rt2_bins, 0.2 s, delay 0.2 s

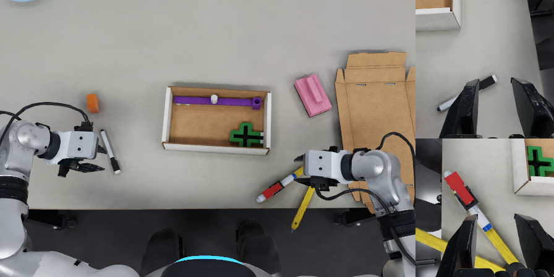R 252 -175 79, 10 66 -74, 99 -3 11, 35. L 257 227 100, -2 -61 -79, -100 4 -1, 30. Camera 60 6 938, 28 1 -96, 3 -100 0

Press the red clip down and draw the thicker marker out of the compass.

0 127 129 127 128 123 156 151 128 128 128 128 128 128 164
